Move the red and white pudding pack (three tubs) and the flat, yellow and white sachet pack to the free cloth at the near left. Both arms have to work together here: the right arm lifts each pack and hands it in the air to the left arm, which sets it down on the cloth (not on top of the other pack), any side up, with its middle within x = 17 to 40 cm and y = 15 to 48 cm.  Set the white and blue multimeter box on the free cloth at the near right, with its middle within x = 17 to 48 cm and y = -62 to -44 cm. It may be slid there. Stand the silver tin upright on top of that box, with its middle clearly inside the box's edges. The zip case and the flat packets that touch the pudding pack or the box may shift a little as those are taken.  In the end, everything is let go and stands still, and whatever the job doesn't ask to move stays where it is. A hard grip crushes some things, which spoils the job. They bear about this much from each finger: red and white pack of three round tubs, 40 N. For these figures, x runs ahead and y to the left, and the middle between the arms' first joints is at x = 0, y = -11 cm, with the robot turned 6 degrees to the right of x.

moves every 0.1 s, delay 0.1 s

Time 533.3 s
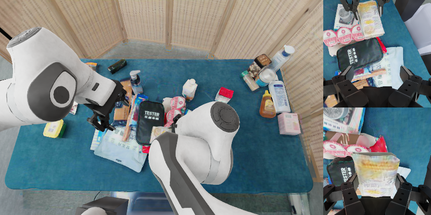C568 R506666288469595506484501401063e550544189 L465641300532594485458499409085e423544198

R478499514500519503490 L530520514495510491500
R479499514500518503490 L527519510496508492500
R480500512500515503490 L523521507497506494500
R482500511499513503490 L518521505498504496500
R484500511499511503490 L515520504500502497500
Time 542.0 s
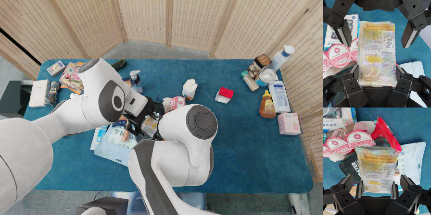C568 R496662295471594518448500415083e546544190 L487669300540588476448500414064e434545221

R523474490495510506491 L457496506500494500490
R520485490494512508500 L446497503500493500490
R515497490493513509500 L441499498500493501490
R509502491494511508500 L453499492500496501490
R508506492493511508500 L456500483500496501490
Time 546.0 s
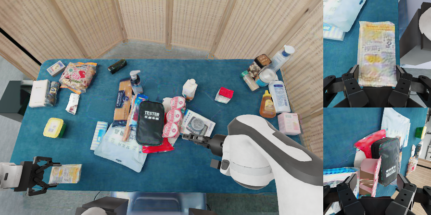C568 R526675289431565530434425510073e555544197 L392692255549587504503503400064e416545201

R501514504495511511500 L492542495497502503490
R496518506497507508500 L492535493496503503490
R493520508499504505500 L492527493496503503490
R490520511500502503500 L492519495497503502490
R488519512 L494515497498502502490
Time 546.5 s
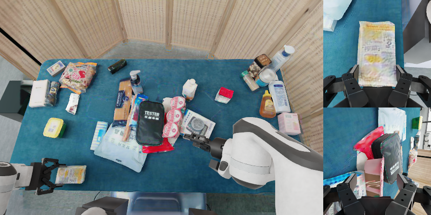C568 R526681289429561535444421523073e555545205 L391705255548587502503501400064e413547224

R487517513 L495512497
R488515512 L497510497
R489513512 L498509497
R490512511 L498509497
R490511511 L498509497
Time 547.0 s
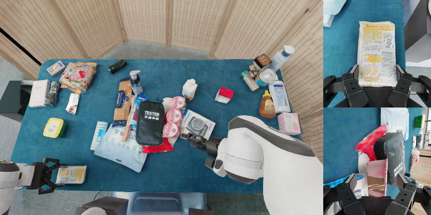C568 R524686291429561535444421524073e554547212 L391707255548588501503500400064e412549229

R489511510 L498509497
R491508510 L497508496
R492506509 L497506496
R493504508 L497506496
R494503508 L497506496
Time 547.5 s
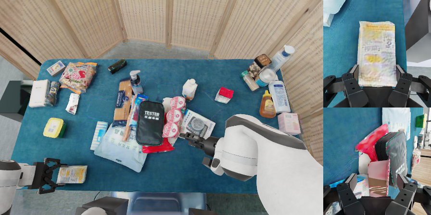C568 R523688292429561535444421524073e553548215 L391708255548588501502500400064e412550231

R494502507 L497506496
R494502507 L497506496
R494502507 L497506496
R494502507 L497505496
R494502507 L497505496
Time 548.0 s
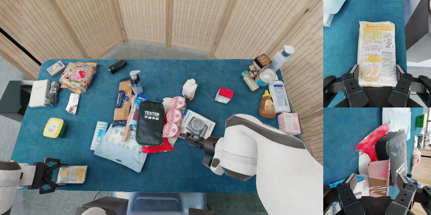C568 R523688292429561535444421524073e553548216 L391708255548588502502501400064e412550231

R495502506 L497505496
R497502504 L497505496
R499502502 L497505496
L497505496
L497505496
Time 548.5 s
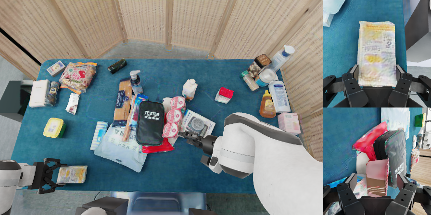C568 R521689293428560536445420523073e553548218 L391708255548588501502501400064e412550231

L497505496
L497505496
L497505496
R496502503 L497505496
R492505506 L497505496
R486510509 L497505496
R481514510 L497505496
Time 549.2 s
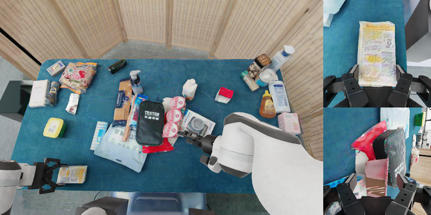C568 R520689295428559536445419523073e552549219 L391708255548588501502501400064e412550231

R479519511 L497505496
R478522511 L497505496
R479523511 L497505496
R481523511 L497505496
R488517509 L497505496
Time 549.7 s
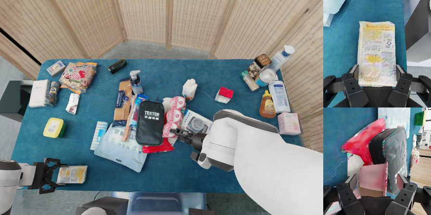C568 R513694298427558536446419522073e549552226 L391708255548588501502501400064e412550231

R495512506 L497505496
R500507504499500499460 L497505496499501502521
R503503503500500499460 L497505496499501502521
R503501502500500499460 L497505496499501502521
R503500501500500499460 L498504496499501501515
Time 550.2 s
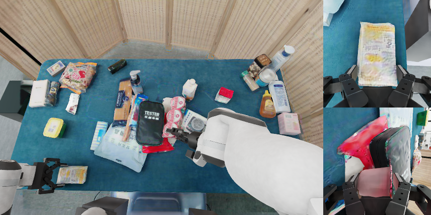C568 R509698300427558535446419522056e547555231 L390708255548588501502500400075e412550232

R503499502500500499460 L499503497499501501506
R503499502500500499460 L499502498
R503499502500500499460
R503499502
R503499502
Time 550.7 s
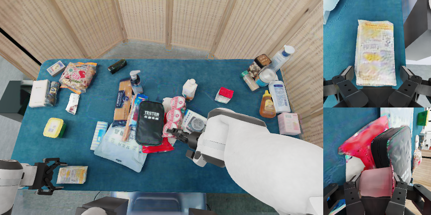C568 R509698299427558535446419522052e547555231 L390709254547588500501499400085e412550233

R503499502
R503499502
R503499502
R505488500
R507478498
R509468495499500496490 L494487499
R509459492498500494490 L487475499
R507449485497500488490 L483453500
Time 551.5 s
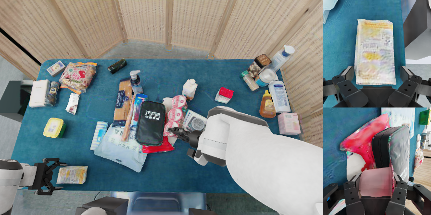C568 R511696301429561535443421523052e548553228 L389709254546589499499499400085e412550230

R503442477495500482490 L484432503502499499500
R497445473496498482490 L497425506503500498500
R493450474498497484490 L510425507505500497500
R494458475500496487490 L520431505505502498500
R499472478500497491490 L521450501503501498500
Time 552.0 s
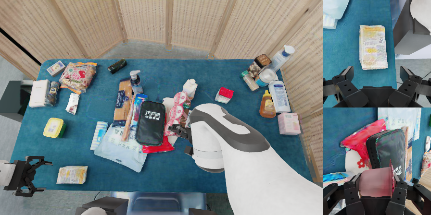C568 R512682298442576530428435525052e548546209 L383691254545589496494498400085e414545207

R501480481501494492490 L528458503501503499492
R501484483503491493490 L533462504499504500492
R500484485504488492490 L537462506498505501494
R499486487503491494490 L529470503498504501500
R497485487503490494490 L531474506498504501500
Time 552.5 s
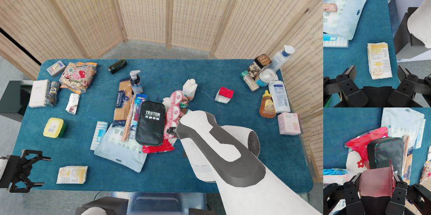C568 R511676295447581526420443515052e549544200 L390676259546589496488502401077e420546187

R497484487504489494490 L534478509498504501500
R496483486505487493490 L541478514498505501500
R497485487504490495490 L536483511498503500500
R496485487504490495490 L538482514498503500500
R495485487504489494490 L540482515498503499500
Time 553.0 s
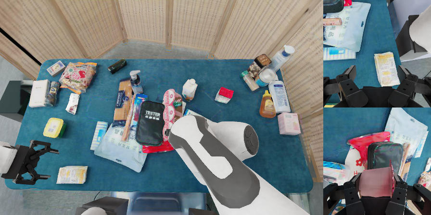C568 R510673294450583523415448501052e549544197 L399669264544590493481502402077e423548181

R494485487504487494490 L544480518498504499500
R495487488503490495490 L536483514498503499500
R495488488503490495490 L535481515498503499500
R496489488503489495490 L535480516498503499500
R496489488503487494490 L539477520498503499500
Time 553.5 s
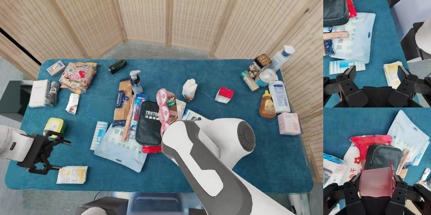C568 R508671293453586520412455486052e550544194 L411665271543590491475502403077e422548180

R498490489502490496490 L532480515497502500500
R498490490503489495490 L533480515497503500500
R499491491503488495490 L534480516497503500500
R498491491504486494490 L537478520497504500500
R499491492503489495490 L530482515496502500500
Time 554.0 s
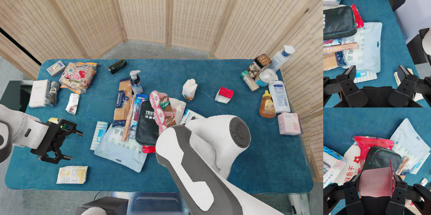C568 R506670291457589517412463470052e550544192 L424659280542590490468504405077e420548182

R499491493504488495490 L530483516495503500500
R499490494504487495490 L531483518495503500500
R499490495505485494490 L535482521495504500500
R500490496504488495490 L529485516495503500500
R499490496504487495490 L530484517495503501500
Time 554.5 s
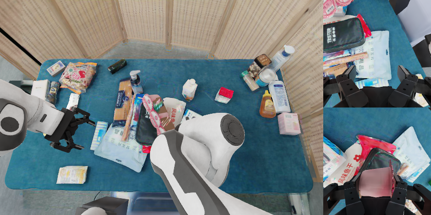C568 R505669291461591515415471456052e549544191 L436653288541590487462504408077e420546187

R499491496504486495490 L530484519495503501500
R499491495504485494490 L534481522495504501500
R500491496503488495490 L527484517495502501500
R500491496503488495490 L529484518495503501500
R500491496504487494490 L530483519495503501500
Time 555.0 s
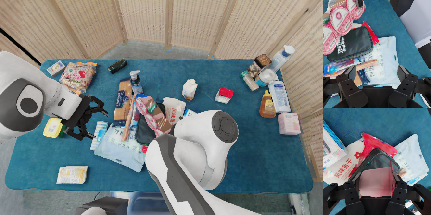C568 R504668290465593514421479442052e549544191 L447649296539591485456504410077e421545195

R499491496504485493490 L534481522496503501500
R500491496503488495490 L527484517496502501500
R499491496503488494490 L530489516496502501500
R500491496504487494490 L534493515495503501500
R500491496504485493490 L537495515495503501500
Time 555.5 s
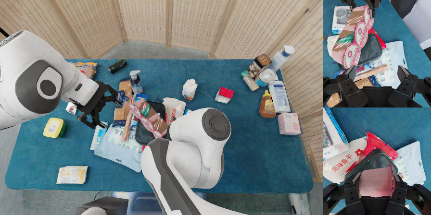C568 R503668290470595513430487430052e548544190 L458644303538591483450504413077e424544203

R501491496504488495490 L531496511495502501500
R501491496503490495490 L526502506495500502500
R502492496503491495490 L520506501496499501500
R503492496503492495490 L516508498497498501500
R503492497502493496490 L514508498498497501500
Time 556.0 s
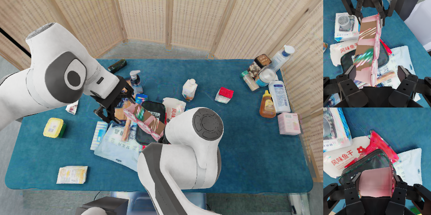C568 R502667290474596513439494421052e548544190 L469646307536591479446502416077e427544210

R503492497502494497490 L512507499499496501500
R503492497502495497490 L510506498499496501500
R504493497501495497490 L508505498499496501500
R504493497501495497490 L507505497499496502500
R504493497501496497490 L507505497499496502500
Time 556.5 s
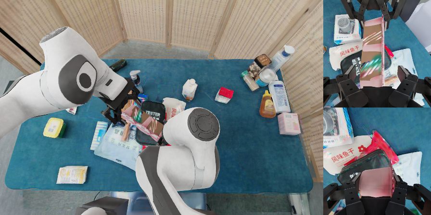C568 R501667290476596513444497417052e548544190 L474649306537590477445501416077e428544213

R503493497501496497490 L507506496499496502500
R503493497501497498490 L506504496499496501500
R504493497 L503502497499496501500
R504493497 L501500497500496501500
R504493497 L500499498500496501500
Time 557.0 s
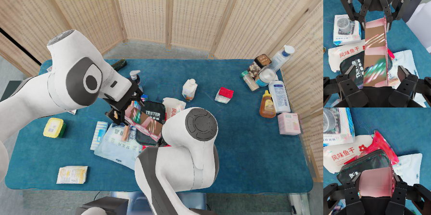C568 R501667290477596514447499415052e548544190 L476651306536590477445501416077e429544214

R504493497 L500499497500496501500
R504493497 L500499497500497501500
R504493497 L500499497499497501500
R504494497 L500498497499497501500
R503495497 L500498497499497501500
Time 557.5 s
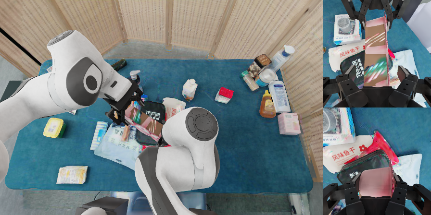C568 R501666290477596514448500415052e548544189 L476651306536590477445501416077e429544214

R502498497 L500498497499497501500
R502500497 L500498497500497501500
R502502497 L500498497500497501500
R502502497 L500498497500497501500
R502502498 L499498497500497501500
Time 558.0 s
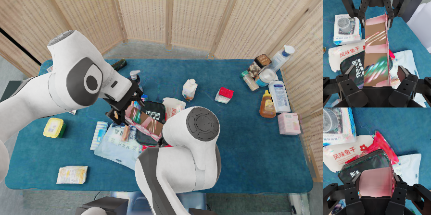C568 R501664290477596514448500415052e548544187 L476651306536590477446501416077e429544214

R502502498 L499498497500497501500
R502502498 L499498497500497501500
R502502498 L499498497500497501500
R502502497 L499498497
R502502497 L498498497
R501502498 L498498497
R501502498 L498498497
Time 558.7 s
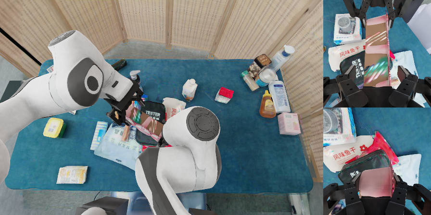C568 R501664290477596514448500415052e548544187 L476651306536590477447500415077e429544214

R501502498 L498497497
R502502498 L498497498
R502502498 L498498499
R502501498 L498499500
R501501498
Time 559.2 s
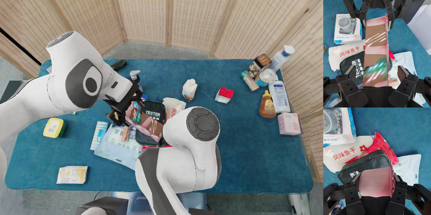C568 R501665290477596513448500415052e548544187 L476651305537590478448500414077e429544213

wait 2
L502508498
L505515496
L508521495
L509522495
L510521496
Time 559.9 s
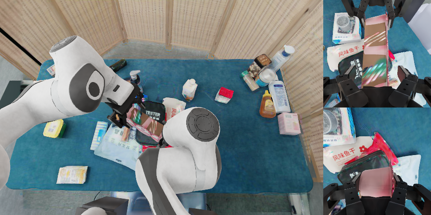C568 R502665289478597513448500415052e548544187 L477654304536591479448500415077e429544213

L508516499
L509514501
L509512502
L509512502
L510513501
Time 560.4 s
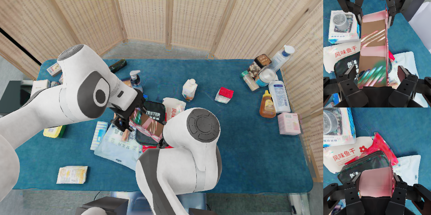C568 R502665289478597513448500415052e548544187 L478658302535591479448500414077e429544214

L510514501
L510513501
L508511501
L507508502
L506506503499501499460
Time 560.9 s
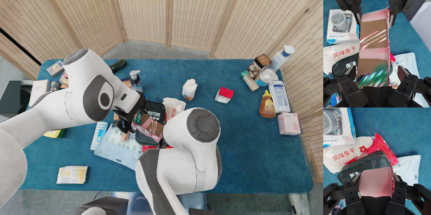C568 R502665289478597513448500415052e548544187 L479661302535591479449500414077e430544215

L506505503500502499460
L506504504500502499460
L506504504500501499460
R500500502 L506504501499502499460
R500499503 L506504501498502499460
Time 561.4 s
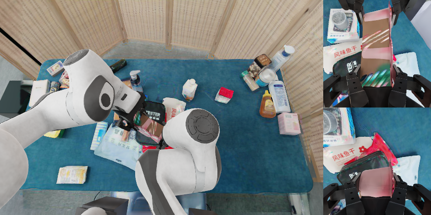C568 R502665289478597513448500414052e548544187 L480662302535591479449500414052e430544215

R500499502 L506504501499502499460
R500499502 L506503501499502499460
R500499502 L506503501
R500499502 L506503501
R500500502 L506503501
R500500502 L506503501
R500499503 L506503501
R500499503 L505503501
R499498504 L504502502
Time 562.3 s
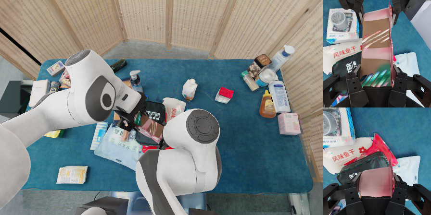C568 R502665289478597513448500415052e548544187 L480662302534591479449500414052e431544216

R498498504 L503501501
R497497503
R496497503
R496497503
R496497503
R496497503501499500525
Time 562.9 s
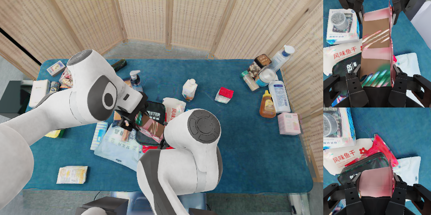C568 R503666289478597513447500415052e548544187 L481663302535591479448500414052e431544216

R496497503501499500525
R496497503501499500525
R496499501500499500518
R498503497498499500509 L497496503
R498506496 L497494504
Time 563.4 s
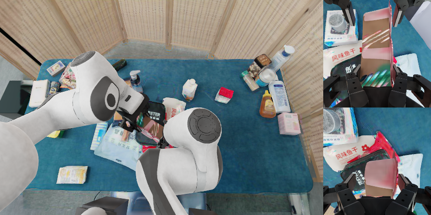C568 R502663291478596516447502415076e548544186 L482664302535591477447499415052e432545217

R499506496 L497494504
R499506496 L497495503
R499506496 L497495502
R499506496 L497495502
R499506496 L497496501
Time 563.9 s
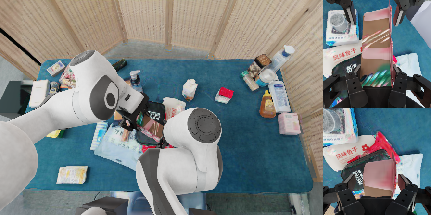C568 R502663291478596516447502415076e548544186 L482664302535591478447500415052e432545218

R499506496 L497496500
R503494493 L498496500
R507482492 L498496500
R514468490 L485496504499496499490
R521457489 L472496508498493499490
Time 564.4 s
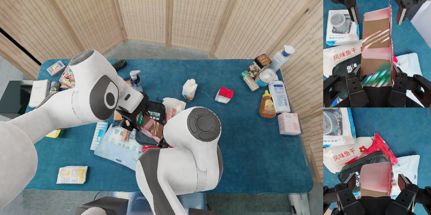C568 R502663289478597513448499415076e549544185 L481664303535591478447500415052e432545218

R527460486 L458497509497490499490
R531468483501500498500 L450498507496488499490
R533478481500500497500 L447499504496488499490
R527489483500499497500 L461499500497491499490
R528498487500499496491 L462500493497492500490
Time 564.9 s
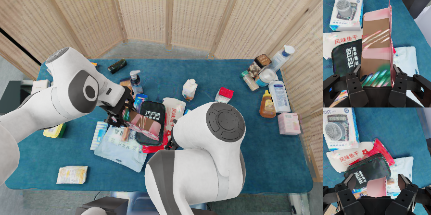C568 R509651285479597512448499415076e551546172 L467664307539590480458498409052e429545218

R529505490499499495491 L462502487497491500490
R532508493498498495494 L456503483496490500490
R527507495499498496500 L464501483497492500490
R519511506499498496500 L462499479497492500490
R511516516499498496500 L461499476497492500490
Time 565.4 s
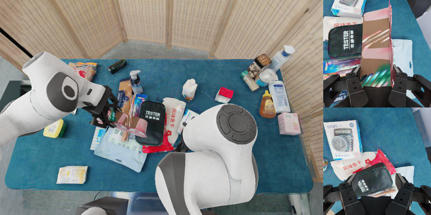C568 R517652283483598510448500415068e551546170 L454666307542589482470495405052e427545218

R506522525498497496500 L457500473497491501490
R503520525498497497500 L465499475498493501490
R500522531498498497500 L463499474498493501490
R499523535498498497500 L462499473497492501490
R498525540499498496500 L457501471497491501490
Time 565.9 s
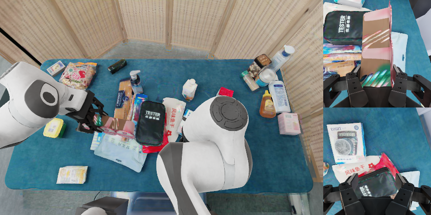C568 R519658288488599507449500414068e550545179 L440668302545588484481492402052e424544215

R498520533499498497500 L466500475497493500490
R497522534499499497500 L465500474497493500490
R497522535499499497500 L464500474497492500490
R497524539499500496500 L459502472497491501490
R497520533 L468500475498493501490
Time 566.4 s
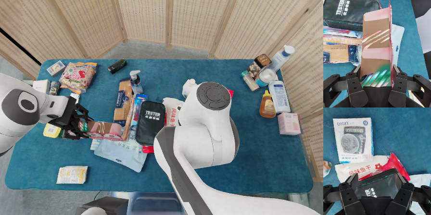C568 R519665297491600505452500412068e548544193 L428670298547587486491489401052e422544212

R497521534499500498500 L467500474497493500490
R497523536498500498500 L466501474497493500490
R497524539498500497500 L461502473497492500490
R497520533 L469501476497494500490
R496523533499500498500 L468502475497493500490
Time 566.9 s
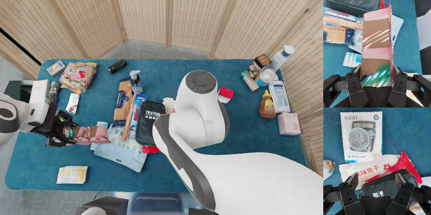C568 R519672307496600502452500412068e547546210 L412672292548587490504487401052e420544210

R496526532499500498500 L466503475496493500490
R497529534499500497500 L461505474496491500490
R497524529 L469505477496494500490
R498531524 L467506477496494500490
R498538519 L465507477495493500490
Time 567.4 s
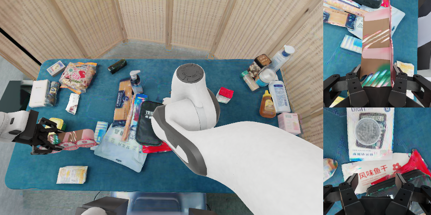C568 R518681315500600499453500412068e547551223 L399673286550587494515485402052e418545209

R499545516 L459507476494492500490
R499537513 L466505480495494500490
R498524511 L463506480494494500490
R498511510 L462507480494493500490
R498502510 L457508479494492499490
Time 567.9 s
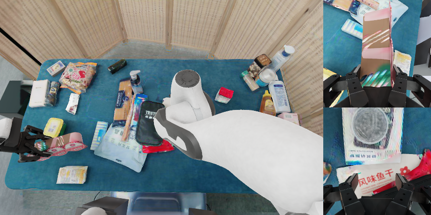C568 R518693318500600498453498412068e547556233 L387675281551586498526482405052e416545212

R498498509 L466506481494495499490
R498499508 L468514482495495499490
R499499507 L470522484495494499490
R499500506 L475524487495494499490
R500500506 L480534490496496499490
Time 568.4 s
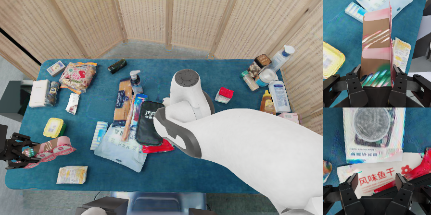C568 R518693319500600499453499412068e546556234 L375679275551586499535479409052e413546219

R500500506 L485540493497498500490
R500500506 L489536496
R500500506 L492536497
R500500506 L494532498
R499500505 L495529499
